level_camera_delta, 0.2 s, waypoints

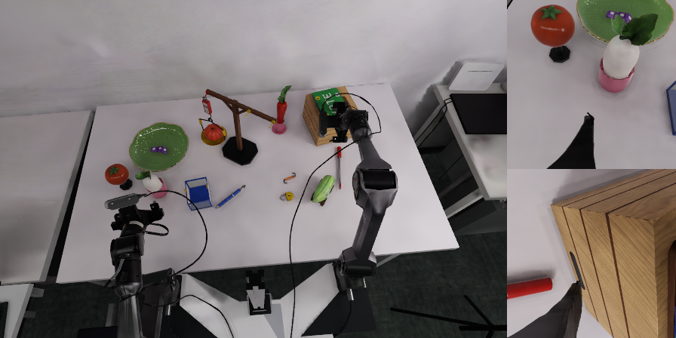R 299 902 704, -1 82 57, 0 -57 82, 99. L -367 830 329, -23 66 71, 96 1 29, 76. Camera 1034, -2 87 49, 100 3 0

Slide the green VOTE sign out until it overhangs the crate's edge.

R500500497499501500500 L500500500500500500501
